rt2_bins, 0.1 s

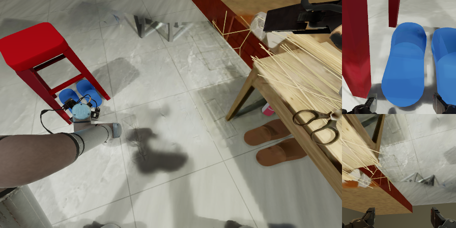R 433 -200 701, 84 0 -54, 0 100 1, 88. L 651 606 42, 42 54 -73, 80 -60 2, 87. Camera 159 9 857, 51 3 -86, 1 -100 -3

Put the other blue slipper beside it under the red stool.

0 128 128 128 128 128 128 0 122 119 139 128 128 128 0
